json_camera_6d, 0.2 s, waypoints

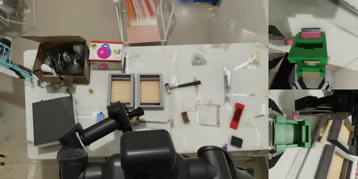R 77 311 1212, -31 -36 88, 89 -43 13, 66. L -15 289 1228, 34 83 45, 30 36 -88, 29. Camera 1308, -1 -33 -94
{"right": {"position": [0.077, 0.311, 1.212], "rotation": [-0.335, -0.825, -0.455, 0.891, -0.435, 0.133], "gripper": 0.066}, "left": {"position": [-0.015, 0.289, 1.228], "rotation": [0.892, -0.434, 0.129, 0.303, 0.360, -0.882], "gripper": 0.029}}

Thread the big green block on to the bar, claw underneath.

{"right": {"position": [0.076, 0.312, 1.212], "rotation": [-0.335, -0.825, -0.455, 0.891, -0.435, 0.133], "gripper": 0.025}, "left": {"position": [-0.037, 0.269, 1.209], "rotation": [0.910, -0.410, 0.067, 0.270, 0.461, -0.845], "gripper": 0.029}}
